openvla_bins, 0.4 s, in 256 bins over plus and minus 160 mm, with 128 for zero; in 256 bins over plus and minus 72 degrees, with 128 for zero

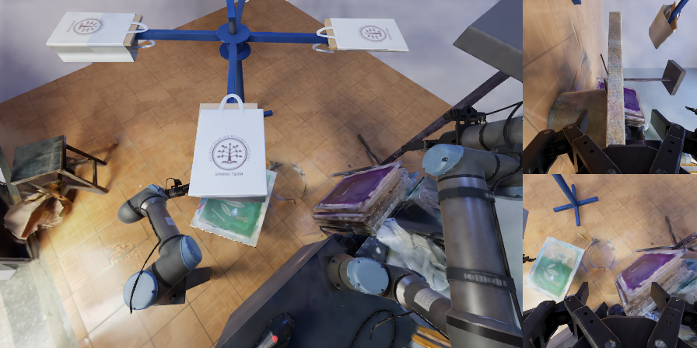R 551 -91 708, -17 1 99, 99 -2 17, 88. L -478 100 1499, 96 -23 17, 6 -41 -91, 87. Camera 1654, 2 -41 -91

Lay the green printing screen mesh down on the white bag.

54 109 200 108 99 138 255 128 128 128 128 128 128 255
